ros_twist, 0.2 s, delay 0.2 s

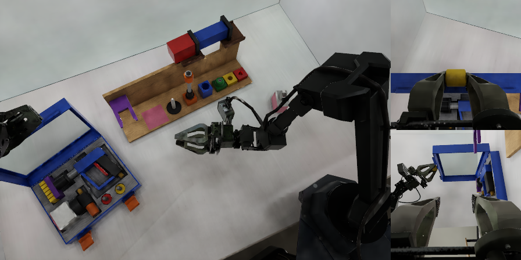R 352 -51 150, 52 85 0, -3 2 -100, 45. L 529 264 254, 62 11 -78, 18 -98 0, 28. Camera 153 15 763, 31 -17 -94, -51 -86 -1

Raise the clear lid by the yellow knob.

right_twist: {linear: {x: 0.000, y: 0.000, z: 0.000}, angular: {x: 0.00, y: 0.00, z: 0.00}}
right_gripper: {position: 0.044}
left_twist: {linear: {x: 0.025, y: 0.004, z: -0.003}, angular: {x: 0.01, y: -0.02, z: 0.01}}
left_gripper: {position: 0.000}
